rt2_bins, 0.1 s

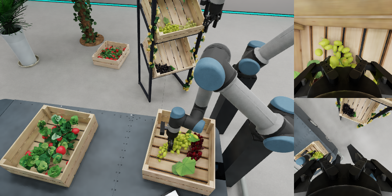R 325 -242 584, 0 1 -100, -64 -76 -1, 85. L 490 288 42, 7 20 -98, 4 -98 -20, 85. Camera 549 861 1123, 10 -66 -74, -99 -15 0

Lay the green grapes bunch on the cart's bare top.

0 128 128 128 128 128 128 0 128 128 127 128 128 128 1
